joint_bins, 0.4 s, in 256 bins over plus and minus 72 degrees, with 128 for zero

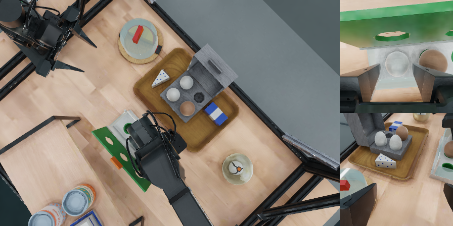R joints 21 17 18 -31 0 0, -79 -252 160, -31 81 -49, 93 36 0, 70. L joints -6 117 87 -60 -13 88, -10 74 63, 23 -1 -97, -11 -99 -1, 51. Camera -113 39 732, -4 -5 -100, -73 69 0

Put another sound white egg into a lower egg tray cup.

129 205 164 136 125 116 174 131 106 117 125 141 104 160
